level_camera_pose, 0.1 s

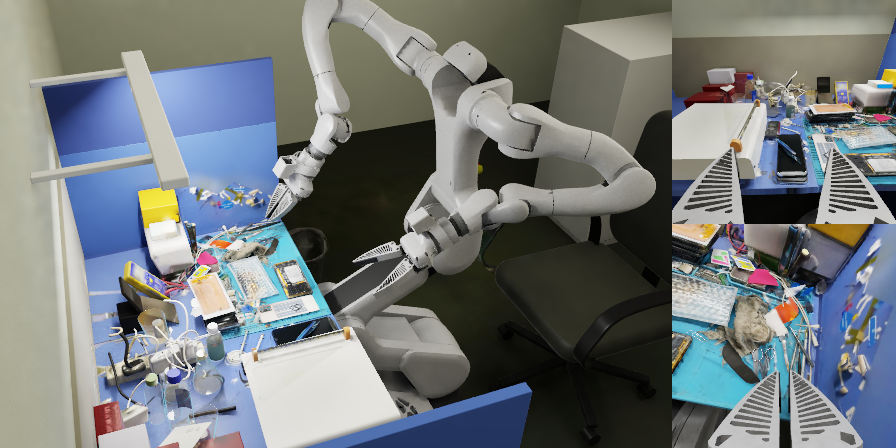R -191 1163 1742, -55 83 -8, -50 -25 83, 11. L 76 1066 1329, -86 39 -32, -34 1 94, 119. Camera 1228, 0 56 83, 100 0 0
R452791686445583492450475583011 L519767582414539468466501594119

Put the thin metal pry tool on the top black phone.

R454790693445584498457474586011
